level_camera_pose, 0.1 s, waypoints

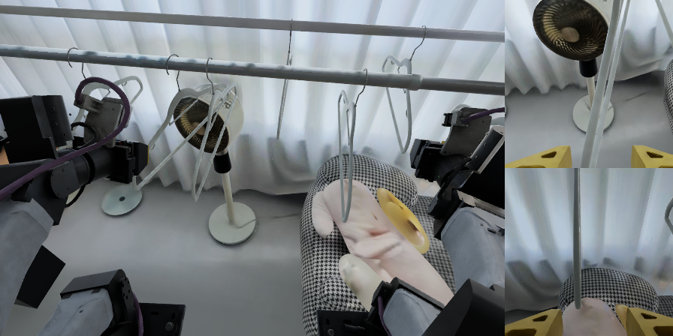R 351 376 395, 22 28 94, 98 -3 -21, 32. L -232 365 379, 19 53 82, 97 1 -23, 29. Camera 568, -1 74 67, 100 1 0
R588594349522528594598497479032 L442591345519553582597501477029

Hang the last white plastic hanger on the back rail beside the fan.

R584597337515552584598501482049 L439595342537544582591500459030
